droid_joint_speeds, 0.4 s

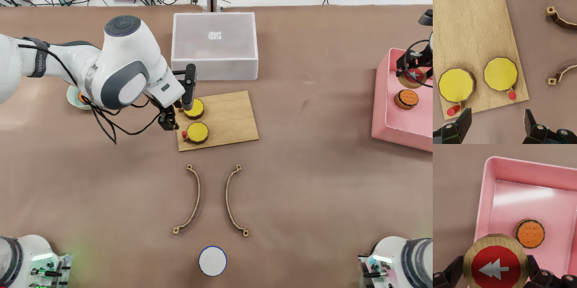R joints -21 6 11 -132 -4 143 1, 534 -615 158, 7 -2 -100, -9 -100 2, 79. L joints -34 16 -11 -125 -10 146 58, 403 110 131, -3 -18 -98, -100 7 1, 66. Camera 19 -15 867, 37 1 -93, 0 -100 0

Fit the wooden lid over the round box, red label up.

[-0.08, 0.33, -0.14, -0.12, -0.07, 0.51, 0.11, 0.07, -0.40, 0.01, -0.09, 0.12, 0.28, -0.13, -0.75, 0.22]
